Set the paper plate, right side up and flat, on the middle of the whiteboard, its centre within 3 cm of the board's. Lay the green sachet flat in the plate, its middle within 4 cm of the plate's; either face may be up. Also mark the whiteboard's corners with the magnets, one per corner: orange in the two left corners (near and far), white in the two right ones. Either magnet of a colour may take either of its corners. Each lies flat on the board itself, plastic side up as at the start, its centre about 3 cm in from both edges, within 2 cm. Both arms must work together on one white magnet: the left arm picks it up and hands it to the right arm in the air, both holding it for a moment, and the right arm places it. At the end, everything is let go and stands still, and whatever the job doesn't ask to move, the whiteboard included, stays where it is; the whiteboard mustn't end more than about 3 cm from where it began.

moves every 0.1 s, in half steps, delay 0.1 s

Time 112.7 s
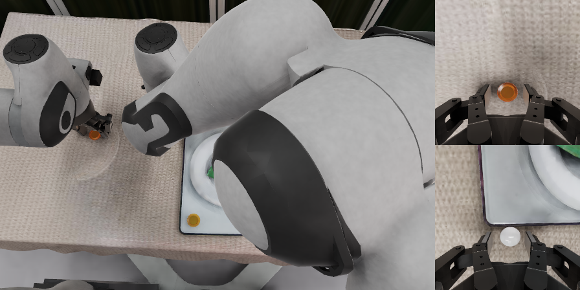C569 R476704343500600500496500400045e526562275 L426704337500600500599500487044e423550271

R500498496498498500485 L502500498500500500485
R502498496498498500493 L502500498500500500493
R502498496500498500485 L502500498500500500484
R504498498500498500491 L502500498500500500490
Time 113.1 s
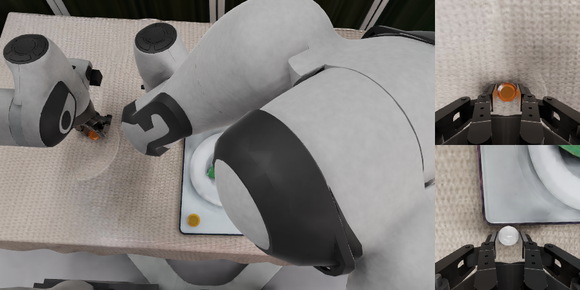C569 R476704343500600500496500400028e526562275 L426704337500600500599500487028e423550271

R502498498500498500472 L502500498500500500471
R504500498500500500473 L502502498500500500473
R504476498500492500473 L502478498500498500473
R504454498500484500473 L502454498500498500473
